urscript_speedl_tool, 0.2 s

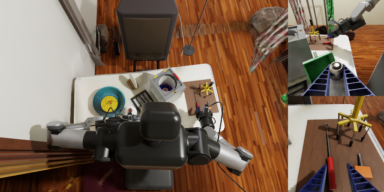R 446 1317 340, 5 51 86, 100 -10 0, 41. L -8 1131 198, 97 21 15, 15 0 -99, 25. Camera 1403, -1 95 31, 100 1 0

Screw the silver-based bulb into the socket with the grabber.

speedl(in_tool([0.075, 0.010, 0.002, -0.18, -0.33, 0.00]), a=5) # right
rq_move(151) # right
speedl(in_tool([0.000, 0.000, 0.000, 0.00, 0.00, 0.00]), a=5) # left
rq_move(255) # left
